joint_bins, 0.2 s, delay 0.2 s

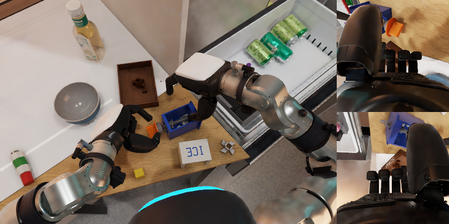R joints -41 -68 15 -25 -6 12 46, 317 -77 111, -12 62 -77, 87 45 22, 70, tips -67 57 190, -70 144 196, -56 85 122, -74 95 117, -93 101 109. L joints -51 62 -25 -50 -81 77 39, 283 8 84, 15 -80 -58, -99 -17 -2, 36, tips -25 -67 197, -26 -124 203, -29 -83 134, -49 -88 131, -70 -93 128. Camera 72 19 630, 40 -10 -91, -25 -97 0

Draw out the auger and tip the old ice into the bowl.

145 137 118 153 149 127 135 205 128 128 128 128 128 128 128 128 128 128 128 128 128 128 128 128 128 128 128 128 128 128 86 128 128 128 128 128 128 128 128 128 128 128 128 128 128 128
